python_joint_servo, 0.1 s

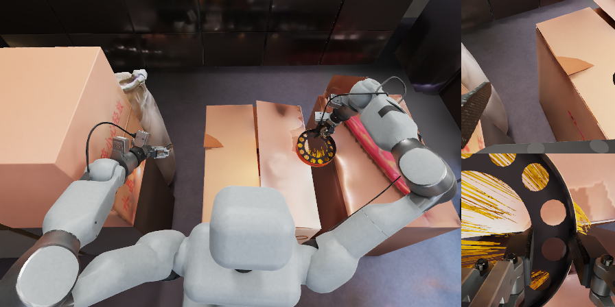R joints 79 50 -127 74 60 -6 -69, 554 -312 947, 13 22 -97, 99 -7 12, 32. L joints 39 66 7 -133 -130 1 22, 413 324 1042, 77 -23 -60, -27 -96 3, 100. Camera -105 34 1861, 51 2 -86, 6 -100 1
right.servo_j([1.384, 0.879, -2.212, 1.297, 1.049, -0.110, -1.209])
right.gripper.move(0.032)
left.servo_j([0.688, 1.156, 0.116, -2.326, -2.270, 0.015, 0.385])
left.gripper.move(0.100)

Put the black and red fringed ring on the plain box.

right.servo_j([1.436, 0.753, -2.331, 1.214, 0.989, -0.023, -1.262])
right.gripper.move(0.000)
